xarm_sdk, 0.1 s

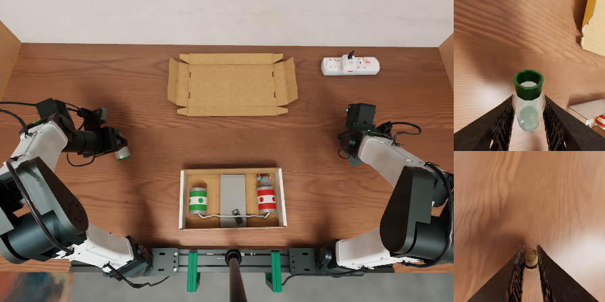R 332 -392 47, 23 -51 -83, -94 -33 -6, 20. L 333 349 68, 29 -34 -89, 12 -91 39, 40. Camera 65 30 790, 32 -1 -95, 0 -100 1
right.set_servo_cartesian([331.7, -392.5, 46.5, -175.8, -33.9, -72.8])
right.set_gripper_position(177)
left.set_servo_cartesian([333.5, 348.6, 67.9, 156.5, -13.2, 13.2])
left.set_gripper_position(360)

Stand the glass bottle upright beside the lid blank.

right.set_servo_cartesian([339.2, -390.0, 53.4, -172.4, -27.6, -75.3])
right.set_gripper_position(71)
left.set_servo_cartesian([342.8, 310.0, 88.7, 153.0, -21.7, 6.7])
left.set_gripper_position(248)
